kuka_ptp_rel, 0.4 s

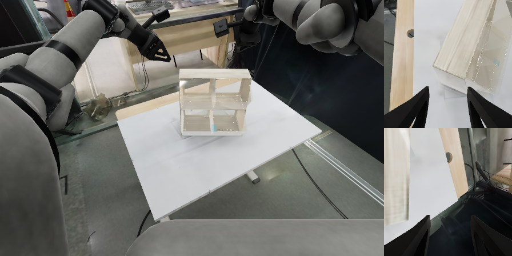R joints -81 -9 -3 -6 -67 -9 -51, 751 -108 337, 54 10 -83, 82 15 55, 44. L joints -55 29 -24 -70 9 32 -72, 684 148 326, 28 -65 -71, -92 -39 -1, 42. Torso joints 578. Base. Camera 63 60 618, 69 0 -72, 0 -100 0

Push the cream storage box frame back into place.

R: PTP_REL {A1 0.00, A2 0.00, A3 0.00, A4 -0.06, A5 0.00, A6 0.00, A7 0.01}
R: GRIP(90.0)
L: GRIP(89.7)
